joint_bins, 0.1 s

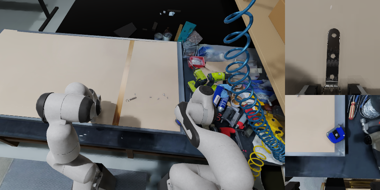R joints 1 -38 -1 -158 1 120 45, 330 -301 264, -1 2 -100, 0 -100 -2, 78. L joints -20 16 20 -151 -21 165 -26, 420 340 19, 0 0 -100, 100 1 0, 34. Camera -127 -40 1154, 55 3 -83, 9 -100 2

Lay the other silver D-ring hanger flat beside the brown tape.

128 128 128 128 128 128 128 255 128 127 129 128 129 128 127 117
